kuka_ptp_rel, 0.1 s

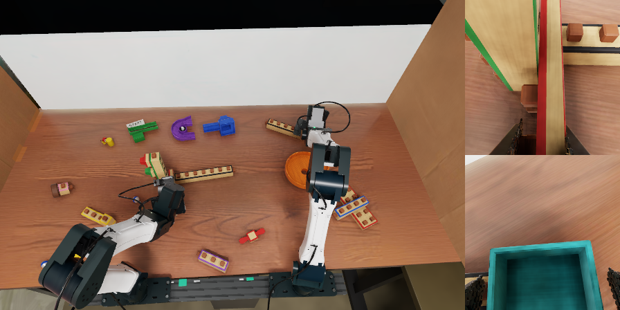R joints -10 129 91 -8 10 16, 567 -390 67, 64 -32 -70, -45 -89 -1, 89. L joints -30 77 23 5 -24 -28, 296 168 52, 72 8 -69, 12 -99 1, 27. Camera -150 -30 964, 56 -2 -83, -4 -100 0

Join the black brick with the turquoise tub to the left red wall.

R: PTP_REL {A1 0.06, A2 0.10, A3 0.42, A4 -0.54, A5 0.25, A6 0.10}
R: GRIP(48.9)
L: GRIP(0.0)
